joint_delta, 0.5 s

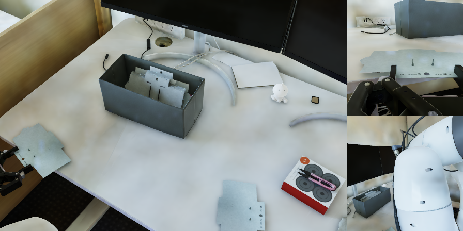R joints 55 54 17 -120 -90 76 -6, 369 307 11, 89 -45 0, -45 -89 0, 80. Camera -72 -336 915, 62 25 -74, 38 -93 0

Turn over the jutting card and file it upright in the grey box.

R319179571302501784357487
